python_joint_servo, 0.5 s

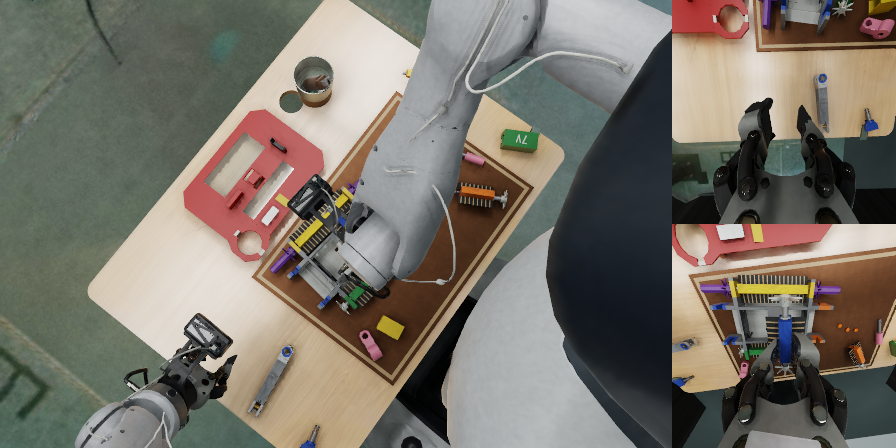R joints 1 -89 -47 -96 106 46 -39, 297 -42 135, 26 -11 -96, -10 -99 9, 16. L joints 1 -52 64 -70 43 -22 30, 349 260 123, -1 -57 -82, -100 0 0, 30. Camera 224 105 1109, 10 -14 -98, -80 -60 0
right.servo_j([0.019, -1.551, -0.828, -1.677, 1.850, 0.805, -0.682])
right.gripper.move(0.016)
left.servo_j([0.011, -0.907, 1.113, -1.226, 0.751, -0.376, 0.518])
left.gripper.move(0.030)

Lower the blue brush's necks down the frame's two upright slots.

right.servo_j([0.021, -1.743, -0.808, -1.516, 1.980, 0.774, -0.675])
right.gripper.move(0.000)
